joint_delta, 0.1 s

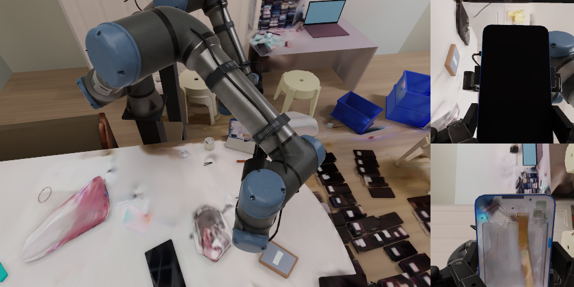R joints -133 -141 -63 -157 147 -92, 455 -537 184, 17 99 0, 0 0 -100, 75. L joints -132 -148 -85 53 57 -91, 416 -527 184, 25 -97 0, 0 0 100, 75. Camera 339 -1005 687, -3 65 -76, 100 5 0

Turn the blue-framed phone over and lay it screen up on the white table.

R500500500500500500512 L500500500500500500460
